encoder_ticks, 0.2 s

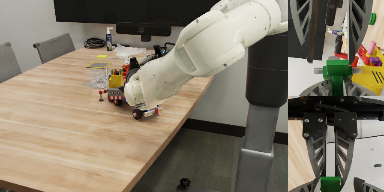R joints -22 -43 -17 -107 -16 5 -24, 434 67 209, 50 86 -8, 17 0 99, 27. L joints 20 -25 19 -97 21 -23 30, 457 93 200, 49 -87 -9, -18 1 -98, 9. Camera 47 1043 529, 33 -86 -38, -93 -36 -1
1800,1557,1851,830,1862,2102,1778,27,2279,1769,2261,945,2287,1790,2389,9

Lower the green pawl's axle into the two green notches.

1801,1630,1839,778,1862,2092,1771,26,2278,1768,2261,946,2287,1790,2390,0
